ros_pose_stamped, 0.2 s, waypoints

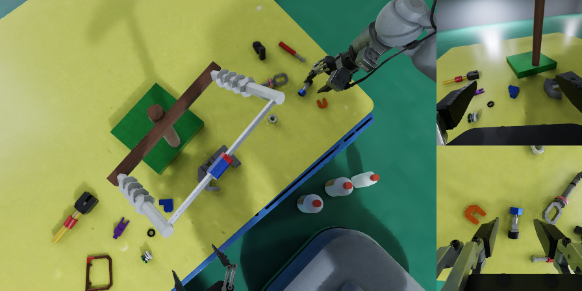R 540 -350 58, 19 34 -92, 90 31 30, 52. L 425 208 176, 96 -14 -24, -15 -99 -2, 100. Camera 463 91 957, 14 -13 -98, -67 -74 0
right_pose: {position: {x: 0.5404, y: -0.3498, z: 0.0579}, orientation: {x: -0.554, y: -0.808, z: -0.199, w: 0.019}}
right_gripper: {position: 0.0515}
left_pose: {position: {x: 0.4252, y: 0.2078, z: 0.1763}, orientation: {x: 0.784, y: -0.067, z: 0.616, w: 0.039}}
left_gripper: {position: 0.1004}

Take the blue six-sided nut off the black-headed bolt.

right_pose: {position: {x: 0.5410, y: -0.3501, z: 0.0564}, orientation: {x: -0.553, y: -0.809, z: -0.198, w: 0.018}}
right_gripper: {position: 0.0501}
